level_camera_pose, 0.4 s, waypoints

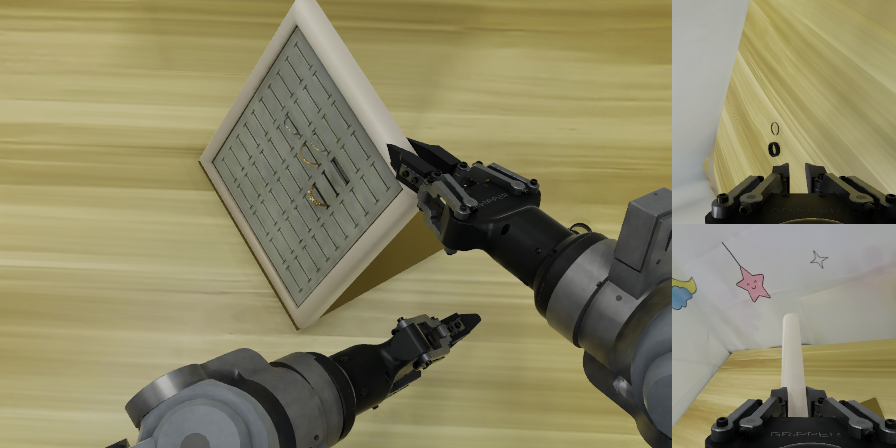R 48 797 315, -64 37 68, 75 51 43, 16. L 112 915 197, 69 59 42, -50 81 -31, 15. Camera 1000, 0 95 30, 100 0 0
R512699329436537568575551543016 L528729299569559542450581469015

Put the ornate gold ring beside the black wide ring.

R512699329436537568575551543000 L509720295571556542452583470016
